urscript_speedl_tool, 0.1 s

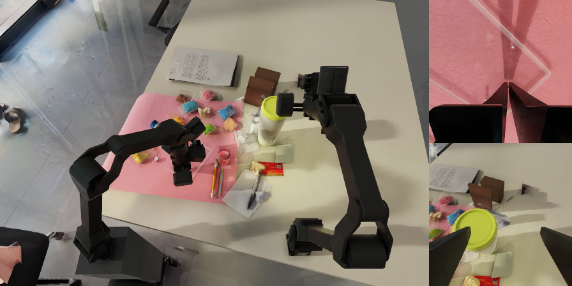R 263 572 487, 1 65 76, 100 -1 -1, 86. L -116 841 395, 0 100 0, 15 0 -99, 0. Camera 856, 0 86 51, 100 0 0

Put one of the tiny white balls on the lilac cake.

speedl(in_tool([0.000, 0.000, 0.000, 0.00, 0.00, 0.00]), a=5) # right
rq_move(0) # right
speedl(in_tool([0.000, 0.001, -0.041, 0.00, 0.00, 0.00]), a=5) # left
rq_move(255) # left
